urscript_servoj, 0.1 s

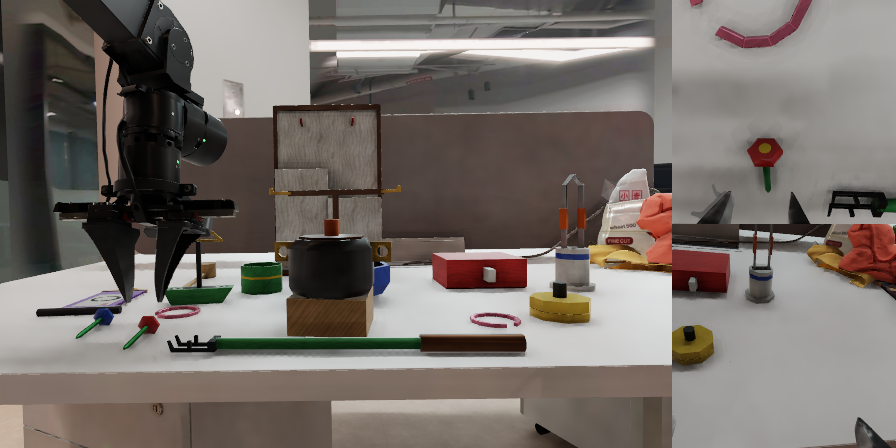R joints 0 2 0 -11 7 -2, 239 -324 123, 96 -13 -25, -12 -99 7, 87. L joints -15 124 101 -73 1 -18, 364 183 47, -16 -1 -99, 2 -100 1, 28. Camera -32 -14 118, 100 3 -3, 3 -100 -2
servoj([0.0001, 0.0324, 0.0071, -0.1909, 0.1295, -0.0405]) # right
rq_move(0) # right
servoj([-0.2692, 2.1709, 1.7620, -1.2813, 0.0247, -0.3226]) # left
rq_move(175) # left

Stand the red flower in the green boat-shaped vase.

servoj([-0.2715, 2.1700, 1.7644, -1.3049, 0.0236, -0.3255]) # left
rq_move(178) # left
